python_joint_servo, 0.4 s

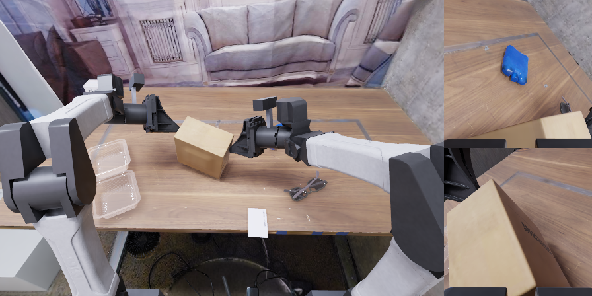R joints 19 98 63 7 -40 6, 388 -1 140, 43 83 -36, 73 -56 -39, 0. L joints 9 114 93 -34 66 10, 445 166 168, 37 -87 -33, -59 -50 63, 0. Camera -62 24 622, 69 1 -72, 1 -100 -1
right.servo_j([0.325, 1.714, 1.094, 0.128, -0.702, 0.103])
right.gripper.move(0.000)
left.servo_j([0.156, 1.985, 1.620, -0.594, 1.152, 0.178])
left.gripper.move(0.000)

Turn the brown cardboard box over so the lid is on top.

right.servo_j([0.255, 1.837, 1.173, 0.182, -0.833, 0.813])
left.servo_j([0.133, 2.106, 1.710, -0.619, 1.101, -0.370])
